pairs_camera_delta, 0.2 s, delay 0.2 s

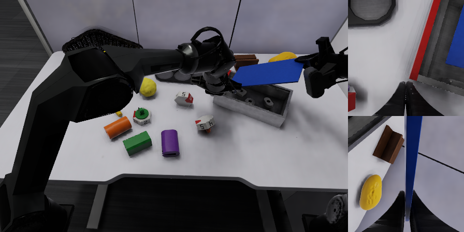R 372 -161 600, -36 -36 86, -46 -74 -50, 4. L 129 -78 664, 11 23 97, 97 17 -15, 0. Camera 536, -1 -63 -77

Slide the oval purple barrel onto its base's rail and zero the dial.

R: position x=+16 y=-34 z=-14 rotation rx=+2.3 ry=+7.1 rz=+2.6 grip=-4 | L: position x=-24 y=+21 z=-44 rotation rx=-2.9 ry=-1.1 rz=-5.6
